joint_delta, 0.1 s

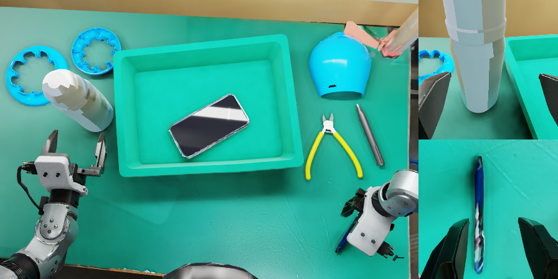R joints -60 -82 71 17 -6 -61 60, 170 -247 52, -28 19 -94, 54 84 1, 42. L joints -33 106 -81 -24 -83 -51 20, 293 278 152, 97 -2 -23, -2 -100 -1, 81. Camera 156 2 865, 20 5 -98, 5 -100 -4

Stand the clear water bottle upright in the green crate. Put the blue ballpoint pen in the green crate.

R513487494516473493473499 L503490497517493489502501
